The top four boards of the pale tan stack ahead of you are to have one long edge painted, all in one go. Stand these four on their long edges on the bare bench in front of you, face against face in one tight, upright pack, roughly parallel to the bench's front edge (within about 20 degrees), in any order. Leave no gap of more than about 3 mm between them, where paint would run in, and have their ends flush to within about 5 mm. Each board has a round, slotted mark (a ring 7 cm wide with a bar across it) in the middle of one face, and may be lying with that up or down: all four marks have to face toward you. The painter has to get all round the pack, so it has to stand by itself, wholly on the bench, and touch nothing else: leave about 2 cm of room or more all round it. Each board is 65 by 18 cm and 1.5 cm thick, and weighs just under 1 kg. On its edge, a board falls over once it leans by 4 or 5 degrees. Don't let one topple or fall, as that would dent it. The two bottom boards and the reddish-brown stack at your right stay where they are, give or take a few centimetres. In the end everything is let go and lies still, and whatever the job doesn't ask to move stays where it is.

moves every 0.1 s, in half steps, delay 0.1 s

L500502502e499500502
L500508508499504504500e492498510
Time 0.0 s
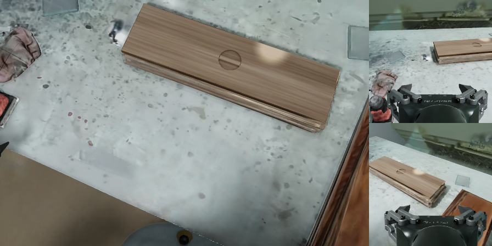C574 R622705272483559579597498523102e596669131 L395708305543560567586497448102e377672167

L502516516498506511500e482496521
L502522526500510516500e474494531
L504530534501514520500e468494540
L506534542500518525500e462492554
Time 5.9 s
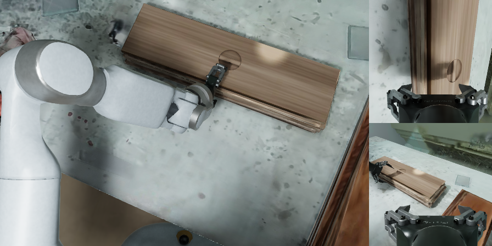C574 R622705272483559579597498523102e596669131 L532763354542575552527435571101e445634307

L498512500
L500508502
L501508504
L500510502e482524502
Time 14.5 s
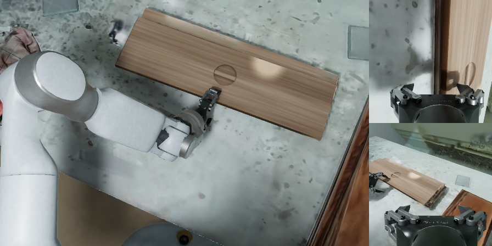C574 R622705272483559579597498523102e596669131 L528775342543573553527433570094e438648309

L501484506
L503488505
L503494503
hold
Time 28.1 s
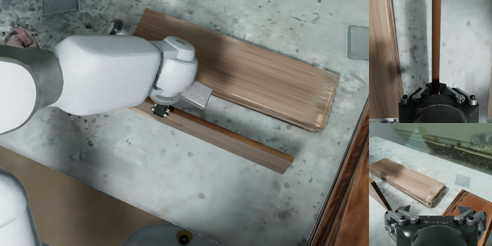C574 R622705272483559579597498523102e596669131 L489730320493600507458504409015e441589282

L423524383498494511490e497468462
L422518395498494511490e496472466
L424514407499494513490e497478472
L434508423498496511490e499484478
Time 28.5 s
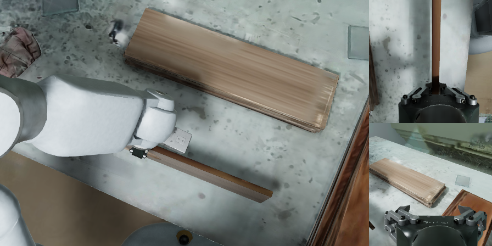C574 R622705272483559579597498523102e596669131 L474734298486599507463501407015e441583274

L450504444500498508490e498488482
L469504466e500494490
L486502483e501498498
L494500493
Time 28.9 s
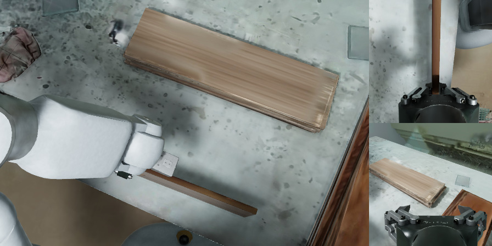C574 R622705272483559579597498523102e596669131 L466735289482598507464500407015e440580271

L497500497
L497502497
L497502497
L497502497
L497502497
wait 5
L500504498
L500510498
L499518496
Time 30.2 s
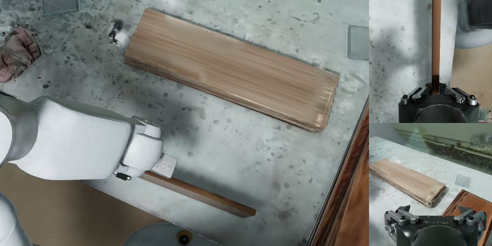C574 R622705272483559579597498523102e596669131 L466736289482598507464500407015e441581272

L499524496
L497526495
L497526495
L499526494
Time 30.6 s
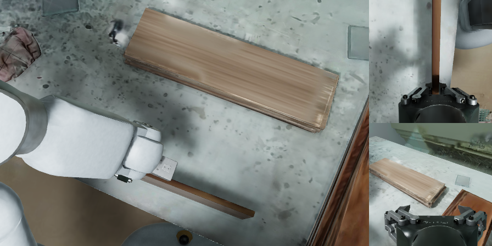C574 R622705272483559579597498523102e596669131 L466740288482598507464500407015e443584276

L499526494
L497526495
L497524497
L500520498
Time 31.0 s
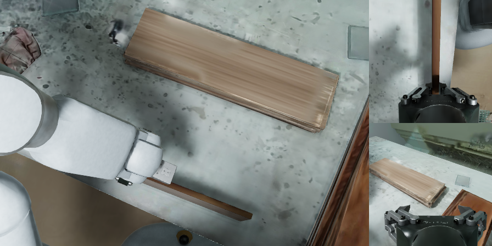C574 R622705272483559579597498523102e596669131 L465746287482598507464500407015e445587280

L502516500
L502512501
L500508502
L500504502500500500514
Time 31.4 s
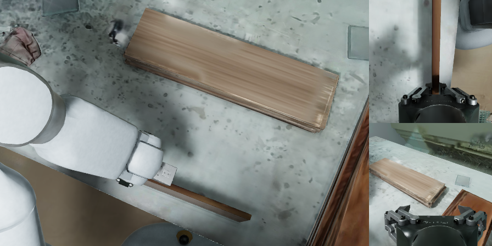C574 R622705272483559579597498523102e596669131 L465749287482598507464500407015e446590283

L502502501500500500513
L502500500500500500511
hold
hold
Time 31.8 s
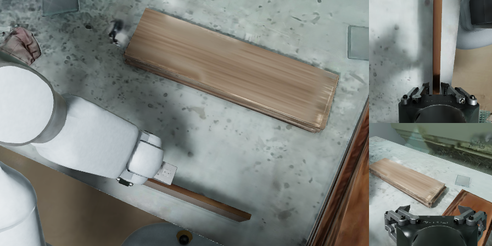C574 R622705272483559579597498523102e596669131 L465749287481598507464500407026e446590283

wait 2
L500494500
L500486500
L500480500
L500478498
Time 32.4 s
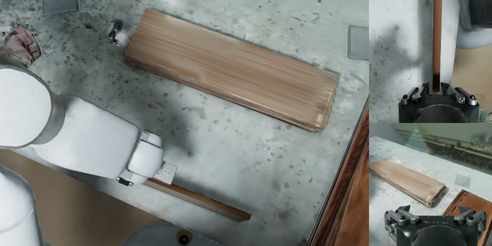C574 R622705272483559579597498523102e596669131 L465747287481598507464500407026e446589281

L500476498
L500474500
L500466500
L500460500
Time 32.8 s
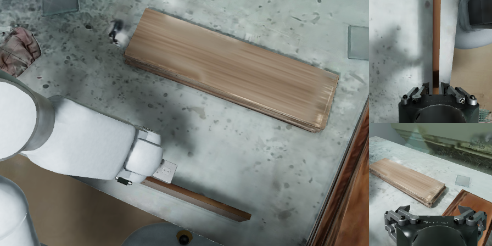C574 R622705272483559579597498523102e596669131 L465742287481598507464500407026e442584276

L504446507501500485500
L508434515504502472500
L508430525505500468500e389466411
L513432530502502467500e398480415
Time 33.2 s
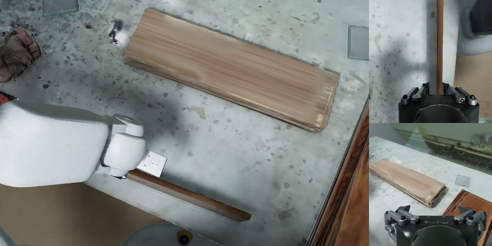C574 R622705272483559579597498523102e596669131 L467730290495600508463506407026e428578265

L513442538504502466500
L514452540504500466500
L507474523502498481500
L500492510
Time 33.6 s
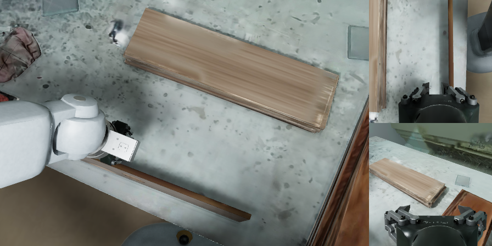C574 R622705272483559579597498523102e596669131 L470720296517598510464516408026e410577252

hold
hold
L500500498505532503500
L500500498512564507500
L498500499517586510500
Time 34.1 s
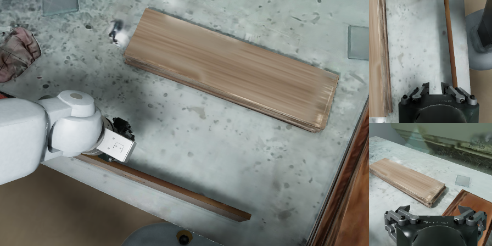C574 R622705272483559579597498523102e596669131 L470719297519598511450519416026e408578251

L497500497519600512500
L499502496519604512500
L501502496519606512500
L501500496519606512500
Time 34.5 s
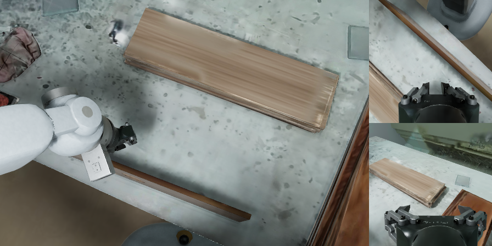C574 R622705272483559579597498523102e596669131 L470719298518598512405521477026e407578251

L501500494519604512500
L501502494519604512500
L503502493519606512500
L503502495517600510500
